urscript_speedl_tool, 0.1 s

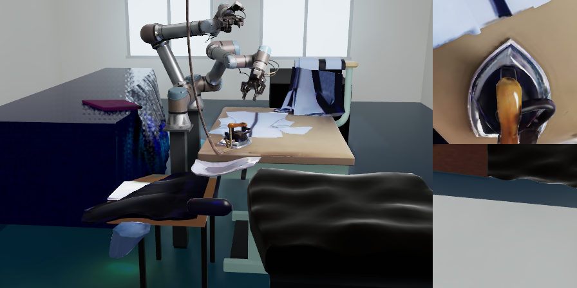R 90 84 2681, 14 28 -95, 99 0 15, 61. L 177 476 2660, -31 82 -47, 83 0 -56, 61. Camera 701, 0 27 96, 100 0 0

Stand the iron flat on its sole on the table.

speedl(in_tool([-0.066, 0.025, -0.105, -0.14, 0.00, -0.05]), a=5) # right
rq_move(76) # right
speedl(in_tool([0.029, 0.000, -0.139, 0.00, 0.00, 0.00]), a=5) # left
rq_move(75) # left
